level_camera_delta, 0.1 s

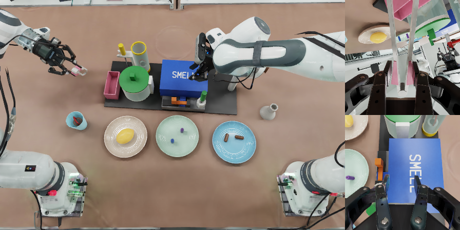R 74 834 497, -54 84 3, 7 1 100, 46. L -420 825 508, 80 41 -44, 58 -32 75, 34. Camera 1034, -1 94 34, 100 1 0

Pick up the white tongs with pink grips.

R500500500500500500501 L527493517484481486466
